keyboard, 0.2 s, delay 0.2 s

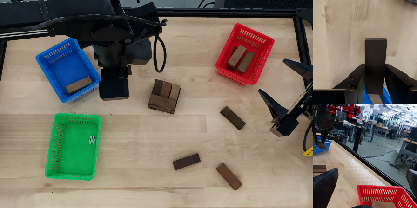R 270 534 219, -75 4 66, 63 -22 74, 80. L -82 611 271, 1 100 8, 9 8 -99, 22. Camera 708, 3 96 29, 100 -3 0

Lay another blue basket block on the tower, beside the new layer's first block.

L> d28 f3 s8 e5 x11
